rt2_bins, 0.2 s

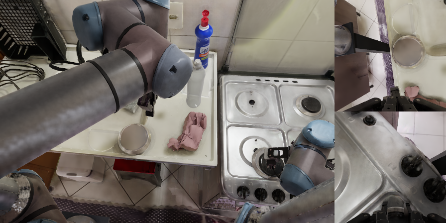R 293 -374 23, -9 -11 -99, -76 65 -1, 29. L 359 107 304, -37 6 -93, 92 -13 -37, 0. Camera 77 -1 835, 47 10 -88, 11 -99 -5

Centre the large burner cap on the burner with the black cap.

0 130 130 128 128 128 128 168 128 128 128 128 128 128 255
